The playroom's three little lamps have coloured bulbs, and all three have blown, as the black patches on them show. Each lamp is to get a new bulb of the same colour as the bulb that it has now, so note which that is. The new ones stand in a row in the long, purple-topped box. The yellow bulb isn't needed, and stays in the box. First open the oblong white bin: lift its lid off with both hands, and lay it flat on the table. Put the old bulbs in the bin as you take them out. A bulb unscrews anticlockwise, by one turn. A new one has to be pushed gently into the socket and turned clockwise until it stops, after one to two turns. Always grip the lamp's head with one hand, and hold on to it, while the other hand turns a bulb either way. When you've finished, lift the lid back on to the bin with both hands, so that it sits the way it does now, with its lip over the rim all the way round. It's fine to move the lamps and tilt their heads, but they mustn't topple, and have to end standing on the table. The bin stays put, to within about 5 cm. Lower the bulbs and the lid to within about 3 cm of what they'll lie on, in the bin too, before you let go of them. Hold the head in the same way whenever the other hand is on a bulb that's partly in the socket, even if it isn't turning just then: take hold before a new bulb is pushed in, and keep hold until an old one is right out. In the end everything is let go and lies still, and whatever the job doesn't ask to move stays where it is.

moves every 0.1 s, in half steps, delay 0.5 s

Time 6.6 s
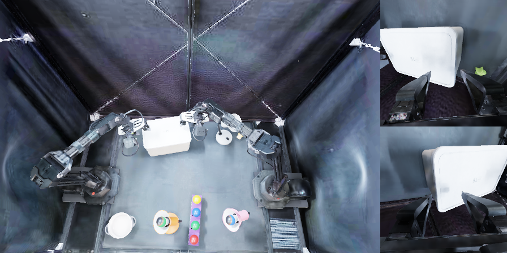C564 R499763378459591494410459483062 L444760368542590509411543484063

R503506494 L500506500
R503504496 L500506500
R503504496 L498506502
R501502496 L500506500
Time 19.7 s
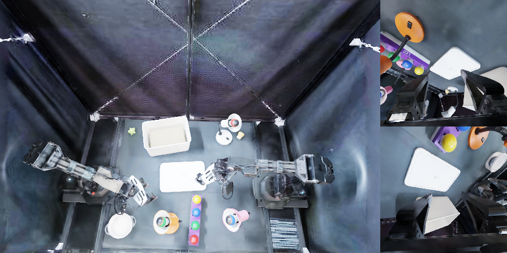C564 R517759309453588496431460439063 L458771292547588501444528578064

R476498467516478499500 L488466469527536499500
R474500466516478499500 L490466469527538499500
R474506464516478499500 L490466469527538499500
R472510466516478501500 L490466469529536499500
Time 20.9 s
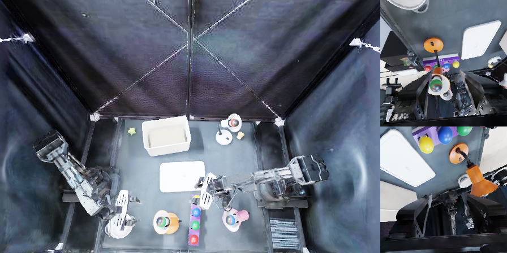C564 R506749286448585494468474409063 L449752268550587502513490599059

R470520466518478503500 L494466468529536497500
R470520466518478503500 L494466468531536498500
R470522468518480503500 L494468468529534497500
R473522470516482503500 L495470473527530497500
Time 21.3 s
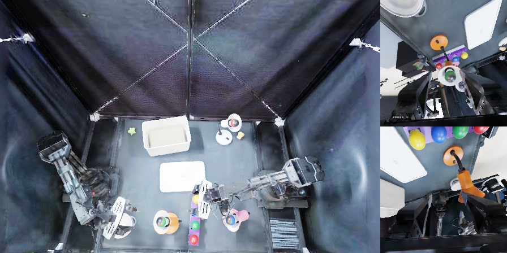C564 R502750277447585493482481403063 L446746261551586502536476590059

R477520481512486502500 L499478484521522498500
R480518490512488500500 L502482488519518498495
R481514494512490502500 L503484493517514497495
R485516495510492502500 L503486493517514497500
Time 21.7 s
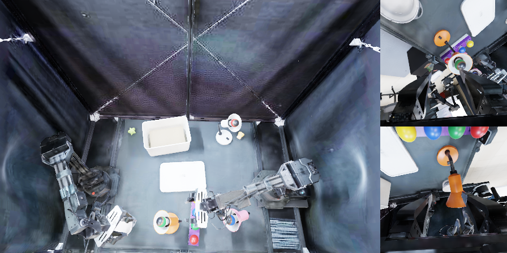C564 R499752269446584493496489401063 L443740253552585503556464575059

R487514495510494502500 L505486495515512497500
R486512497508494500500 L507490497513510496500
R486512499508494500500 L506488499513510496500
R487514502508494500500 L506488499513510496500
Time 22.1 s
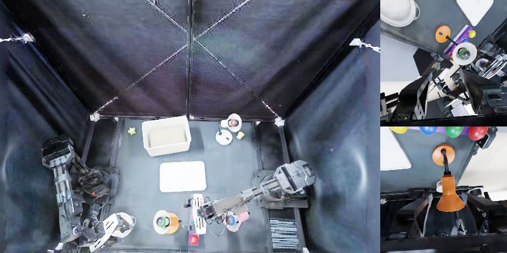C564 R496754264445583492506494400063 L441736248552585503566457561056

R487514502508494500500 L506490499513508496500
R489512504506496501500 L508494502511504498500
R490510508 L509496506507502497500
R492510511 L510500510507500497500
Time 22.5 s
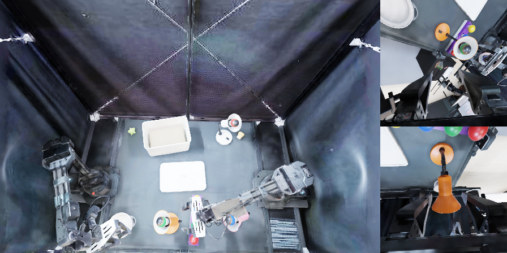C564 R495755261445583492510497401063 L440734245553585504571453553055

R494512511506500499500 L510500510507500497500
R494512511506500499500 L510500510507500497500
R494512511506500499500 L510500510507500497500
R496508509 L508500510
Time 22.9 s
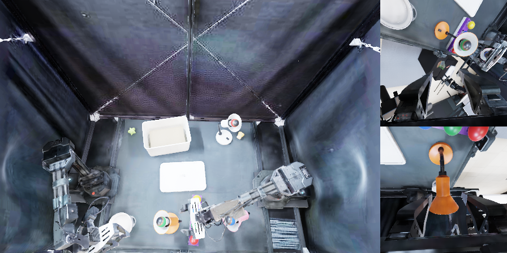C564 R494755260444583491513498401063 L440733244553585504573452548055

R497504507 L507500507
R499504506 L505500505
R499502504 L504500503
R499500504
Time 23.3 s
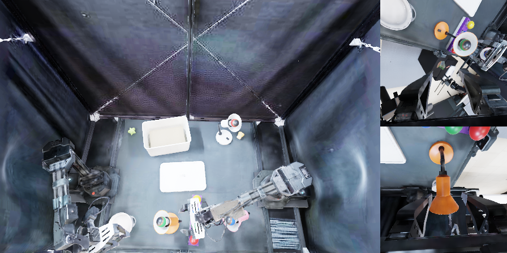C564 R494756260444583492513499401063 L440733244554584505573451547055

hold
hold
hold
R493506503
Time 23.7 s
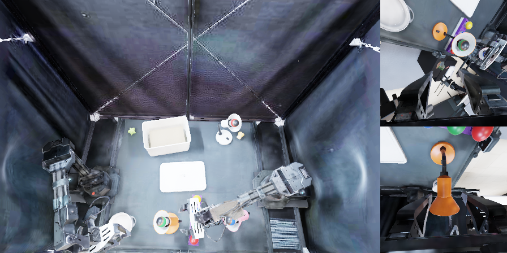C564 R493756261444583493513501401063 L441732244554584506573449546055

R485512501500504502500
R473522501499506504500
R463526501499508506500
R459530500498506508500
R459532500498504510500
R461530501498502510500
R467526500498500510500
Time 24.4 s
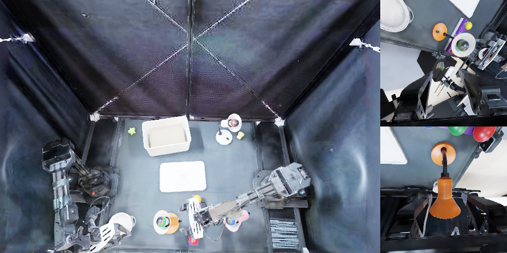C564 R492759261444583494512501401063 L441732245554584506573449546055

R476520499499500506500
R482518500499500504500
R484516499499502504500
R484510501499502506500
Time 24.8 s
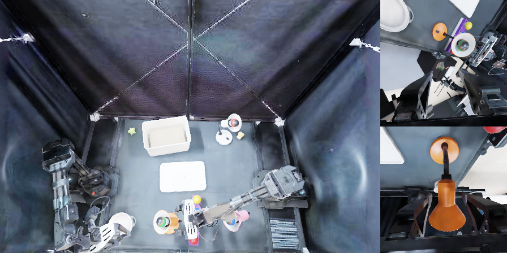C564 R486765261441580495509501400063 L441732245554584506573449546055

R485510501
R487506502
R489508502497500504500
R487506502
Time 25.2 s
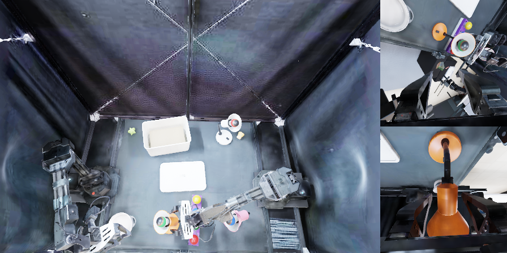C564 R482769260438579495509501400063 L441732245554584506573449546055

R490504500
R496502501
R496496499
R496494499
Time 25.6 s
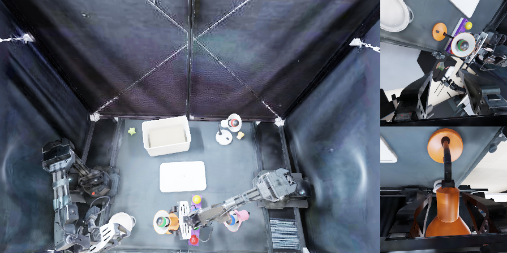C564 R480771260437577495509501400063 L441732245554584506573449546055

R498494502
R498494502
R498494502
R498494500
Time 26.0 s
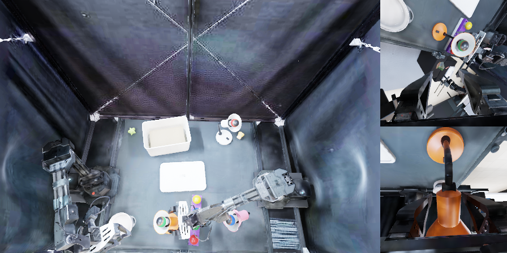C564 R479773260436577495509501400063 L441732245554584506573449546055

R498494500
R498494500
R500496500
R500496500
R500496500
R500496500
R500496500
hold
R500498500500500502460
R500498500500500502460
R500498500502500500460
R502500502502500500466
R502500500502500500466
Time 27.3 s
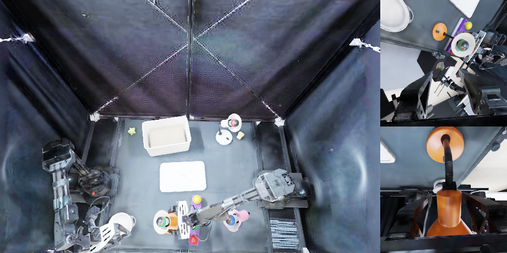C564 R478773260436577494509500400063 L441732245554584506573449546055

R502500500500500500466
R502496500 L502502502
R502490500
R498482498 L502504502
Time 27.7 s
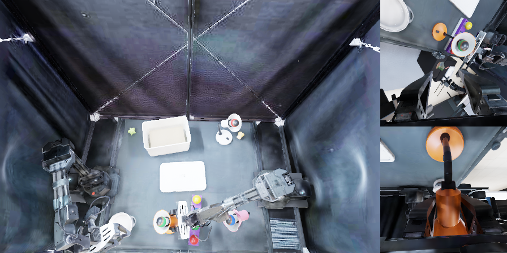C564 R478772260436576494509500400035 L441732245554584506573449546055

R494474497 L501506504
R478470488 L503506505498500500500
R464468477 L503508507
R450478466 L503508507
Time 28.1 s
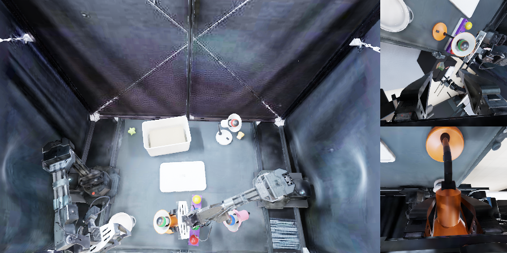C564 R478773260436576495508500400035 L441732245554584506573449546055

R444490461 L503508507
R441492456 L502510509
R444492450 L502510509
R461488460 L503508507
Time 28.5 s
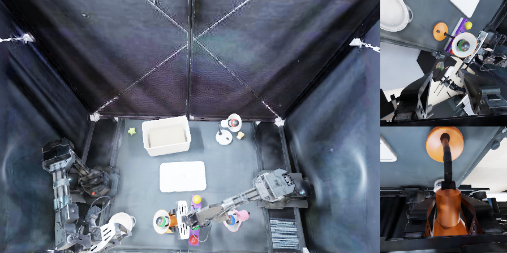C564 R477770260437577496508501400035 L441733245555584506572449547055

R466488465 L501508506498500500500
R468488467 L501506506
R470490468 L501508506
R477488473 L501506506
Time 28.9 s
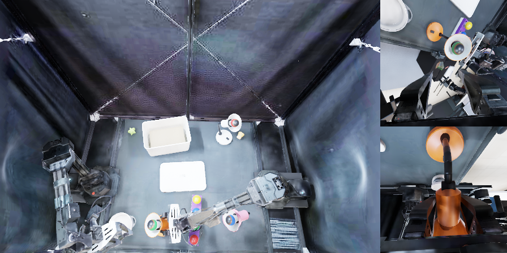C564 R468770256437577496507501400035 L442733245555584505572450547055

R483490474 L501508506
R484494477 L501508506
R486492477499496504490 L501508506
R490496480 L501506506
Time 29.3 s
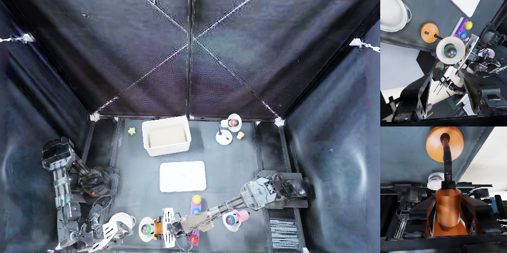C564 R463771253437578496507501400035 L443734246555583505572450547055

R494496480499496506490 L499506504
R496496481499496506490 L499506504
R497500483 L501506504
R499504485 L501508506
